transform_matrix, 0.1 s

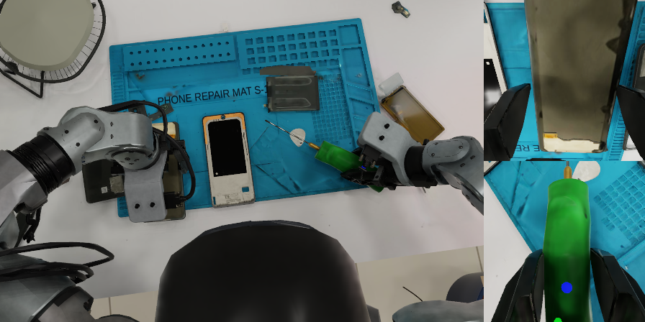R 214 -160 45, 16 61 -78, 81 -53 -25, 32. L 228 141 49, -7 -2 -100, -1 100 -2, 69. Camera 110 20 730, 18 -1 -98, -7 -100 0
right matrix: 0.566 0.809 0.157 0.214 0.588 -0.530 0.611 -0.160 0.578 -0.254 -0.776 0.045; gripper: 0.032
left matrix: -0.997 -0.010 -0.070 0.228 -0.008 1.000 -0.017 0.141 0.071 -0.016 -0.997 0.049; gripper: 0.069

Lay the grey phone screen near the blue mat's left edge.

right matrix: 0.526 0.844 0.101 0.213 0.635 -0.470 0.613 -0.156 0.565 -0.258 -0.784 0.042; gripper: 0.015
left matrix: -0.997 -0.007 -0.082 0.225 -0.006 1.000 -0.010 0.146 0.082 -0.010 -0.997 0.029; gripper: 0.055
